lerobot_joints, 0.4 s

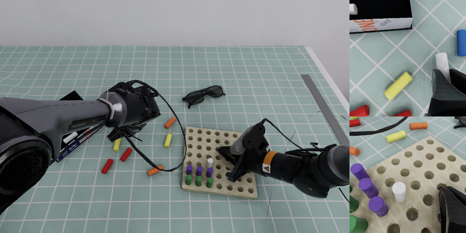R joints 16 109 -28 -37 -46 10, 331 -114 25, 58 60 -55, 71 -70 -1, 0. L joints -38 116 -76 42 47 -107, 409 145 35, 43 28 -86, 68 -73 11, 12. Camera 25 32 554, 63 -2 -78, -2 -100 2
{"right_j1.pos": 15.6, "right_j2.pos": 108.6, "right_j3.pos": -28.0, "right_j4.pos": -36.6, "right_j5.pos": -46.4, "right_j6.pos": 9.9, "right_grip.pos": 0, "left_j1.pos": -37.8, "left_j2.pos": 116.3, "left_j3.pos": -76.0, "left_j4.pos": 41.5, "left_j5.pos": 46.9, "left_j6.pos": -107.1, "left_grip.pos": 12}

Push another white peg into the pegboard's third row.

{"right_j1.pos": 15.8, "right_j2.pos": 108.4, "right_j3.pos": -28.3, "right_j4.pos": -37.4, "right_j5.pos": -44.5, "right_j6.pos": 10.8, "right_grip.pos": 0, "left_j1.pos": -38.5, "left_j2.pos": 112.4, "left_j3.pos": -81.0, "left_j4.pos": 16.7, "left_j5.pos": 50.1, "left_j6.pos": -98.1, "left_grip.pos": 0}
